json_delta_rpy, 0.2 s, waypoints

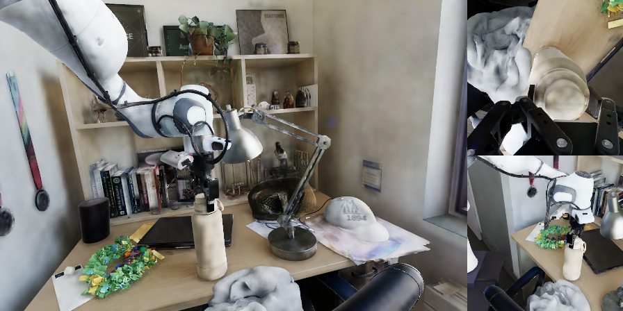R 592 -29 220, -3 2 -100, 51 86 0, 69. Camera 59 -393 489, 89 42 -19, 42 -91 -7

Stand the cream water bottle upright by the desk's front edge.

{"arm": {"position": {"x": 2.4, "y": 4.7, "z": -7.4}, "rotation": {"roll": 0.3, "pitch": -1.0, "yaw": -1.1}, "grip": 0.32}}
